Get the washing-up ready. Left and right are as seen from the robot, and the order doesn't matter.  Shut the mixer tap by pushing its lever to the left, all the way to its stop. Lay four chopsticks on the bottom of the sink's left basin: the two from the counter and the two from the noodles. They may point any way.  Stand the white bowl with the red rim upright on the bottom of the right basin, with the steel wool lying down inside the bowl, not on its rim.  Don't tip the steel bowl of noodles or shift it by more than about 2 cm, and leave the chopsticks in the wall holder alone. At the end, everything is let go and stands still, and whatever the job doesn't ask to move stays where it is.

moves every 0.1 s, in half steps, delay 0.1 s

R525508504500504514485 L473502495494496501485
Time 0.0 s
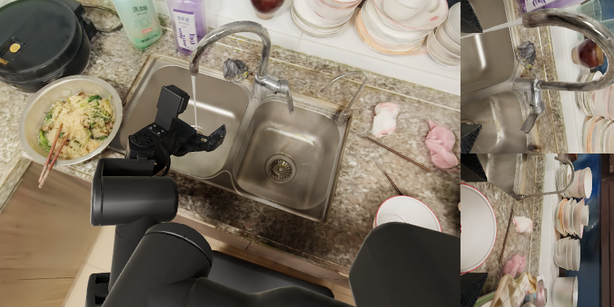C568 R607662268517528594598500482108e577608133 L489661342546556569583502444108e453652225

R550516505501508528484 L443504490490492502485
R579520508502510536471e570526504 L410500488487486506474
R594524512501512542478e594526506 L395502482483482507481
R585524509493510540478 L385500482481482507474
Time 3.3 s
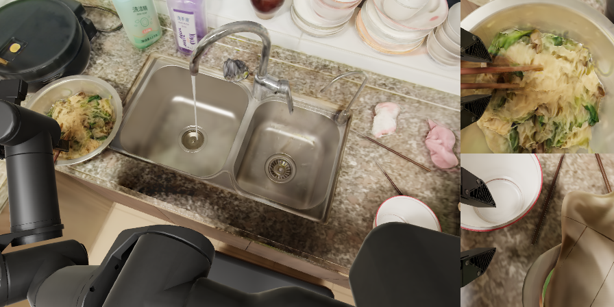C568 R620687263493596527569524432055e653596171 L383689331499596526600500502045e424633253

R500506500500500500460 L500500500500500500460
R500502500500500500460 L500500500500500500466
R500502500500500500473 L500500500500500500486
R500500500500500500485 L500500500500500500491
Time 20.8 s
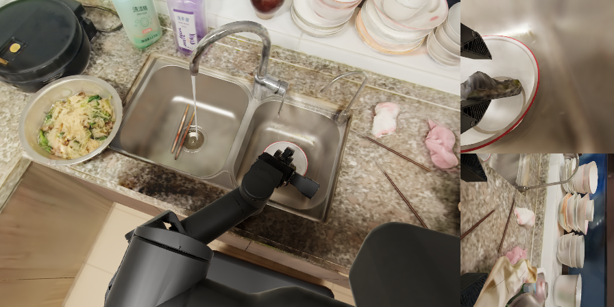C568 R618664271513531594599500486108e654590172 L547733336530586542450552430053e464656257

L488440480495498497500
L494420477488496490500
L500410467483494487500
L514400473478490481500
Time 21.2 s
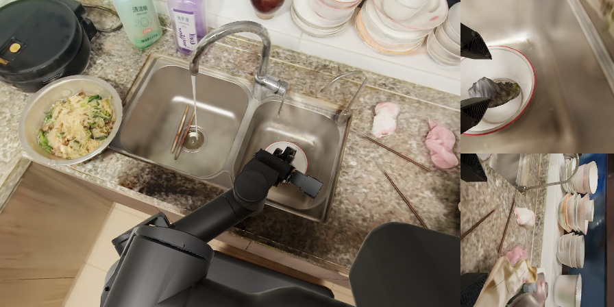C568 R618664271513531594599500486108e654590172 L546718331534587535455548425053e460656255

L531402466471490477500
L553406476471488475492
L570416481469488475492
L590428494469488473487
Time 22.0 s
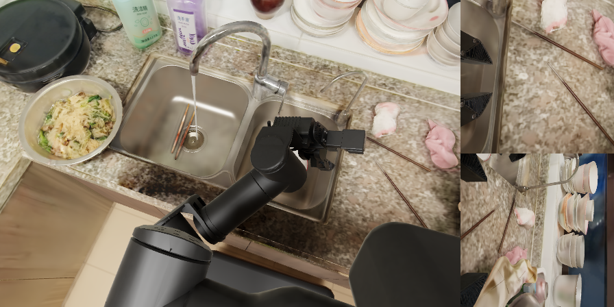C568 R618664271513531594599500486108e654590172 L578691324560580503482518403039e481655264

L610490547479492483500e579468565
L603496553481492487500e570460571
L601500551484494489500
L594504536488496490500
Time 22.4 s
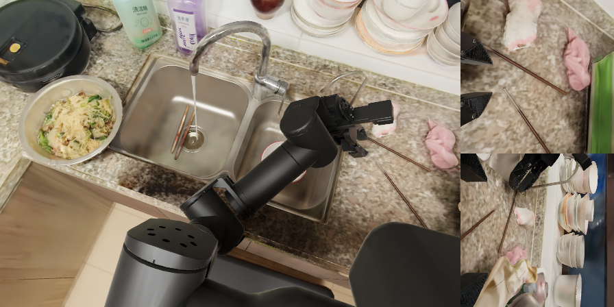C568 R618664271513531594599500486108e654590172 L601691332570572495488504401039e496649276

L576512529491496494500
L557516514
L540518507
L520510500
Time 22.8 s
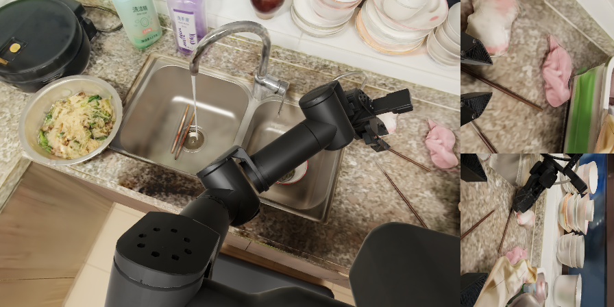C568 R618664271513531594599500486108e654590172 L614694335572569493491500400039e503641286

L504502501
hold
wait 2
L500510500
L500522500
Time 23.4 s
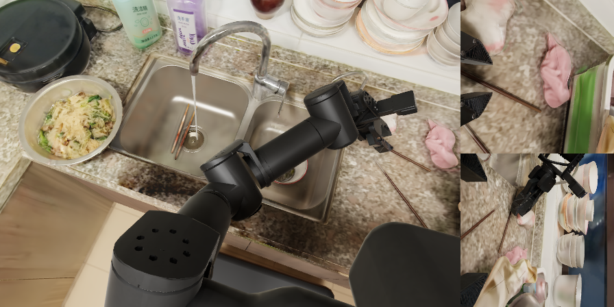C568 R618664271513531594599500486108e654590172 L615695336572569493490500400039e503639288

L498524498
L498518500e493490516
L500512500500500500461e489488520
L493510505502500502461
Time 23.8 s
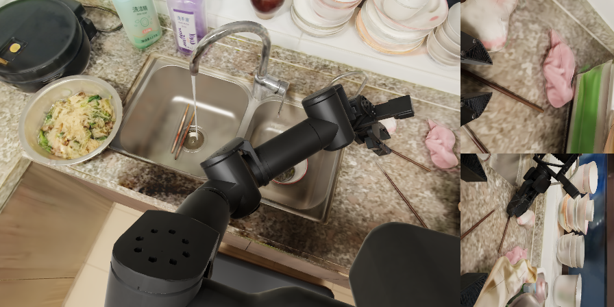C568 R618664271513531594599500486108e654590172 L615699335572569493490500400027e503638289

L496504503500500502473
L496502501500500502493
L492492501498500502495
L492478499500500500495e478488522
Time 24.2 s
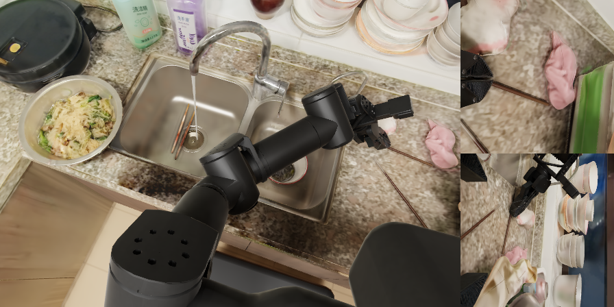C568 R618664271513531594599500486108e654590172 L615698335571570493490500400005e501637291

L472450505500500500495e453488531
L451432511
L471452507
L492480503
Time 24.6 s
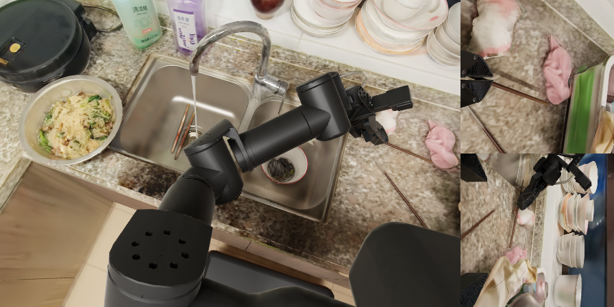C568 R618664271513531594599500486108e654590172 L609688336571570493490500400005e495636295

hold
hold
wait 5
L470502493500494500495
L441506486500488500495
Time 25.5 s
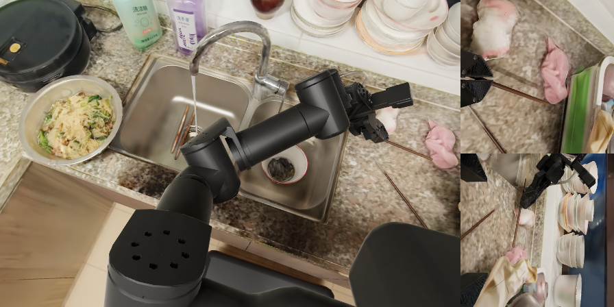C568 R618664271513531594599500486108e654590172 L607688336572570494492500400005e490637294

L411510477498484502495
L397508470496482503495
L387508467498480502495
L382510464498480502495
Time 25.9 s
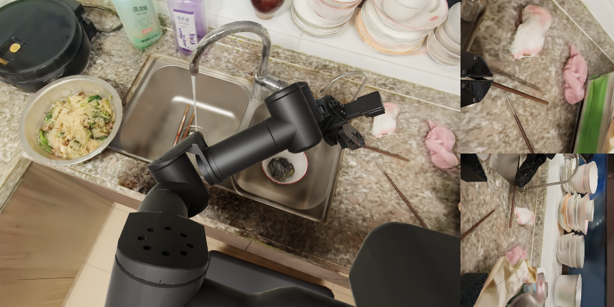C568 R618664271513531594599500486108e654590172 L586689331570571503505499400005e473643286

L380510463496478503495
L380510466496478503495
L381510470496476503495
L380510477496474503495
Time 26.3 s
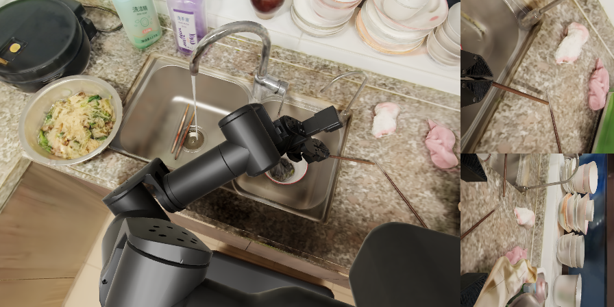C568 R618664271513531594599500486108e654590172 L561691325567573513522497402005e454647272

L381512493497470505495
L380514509497466507495
L381512529495460505495
L382512543495456505495
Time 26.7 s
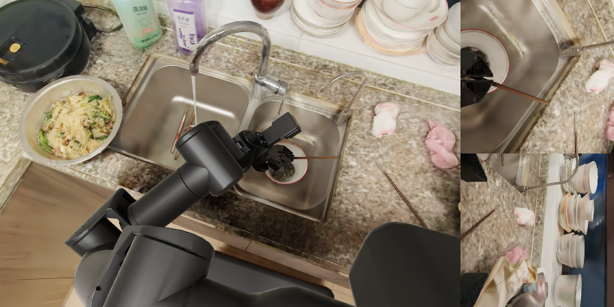C568 R618664271513531594599500486108e654590172 L534694328558576529548496412005e444648256

L385510551495454507495
L387510553495454507495
L388508556497454505495
L386510555497454505495
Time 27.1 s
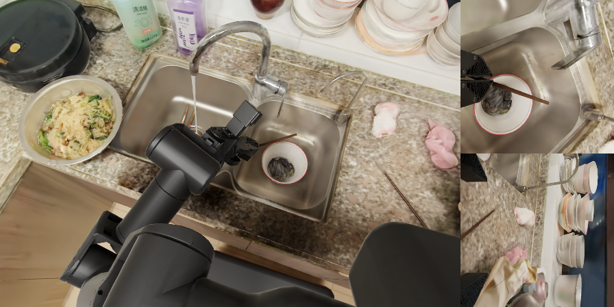C568 R618664271513531594599500486108e654590172 L513695338545579541571496430005e446651248

L384512553495452507495
L384510555495452507495
L392512558497454505495
L394518555499454504495
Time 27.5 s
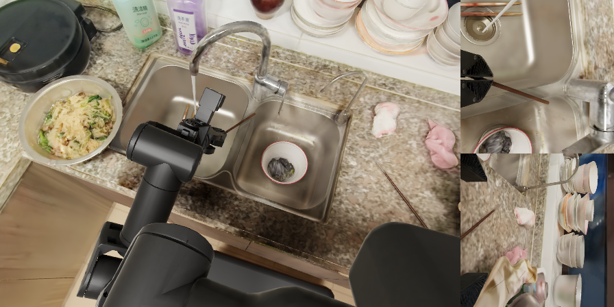C568 R618664271513531594599500486108e654590172 L489698349525583551591499458005e453654247

L409540549500456502495
L421558547502460500495
L444586536492466499495e538508520
L459604532484472501495
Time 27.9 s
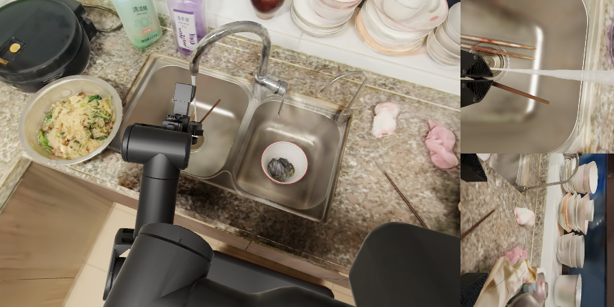C568 R618664271513531594599500486108e654590172 L471710358507584554599501485005e462656250

L478608526478480500495
L488608522472486501495
L498596523476492500495
L500584524484496501495
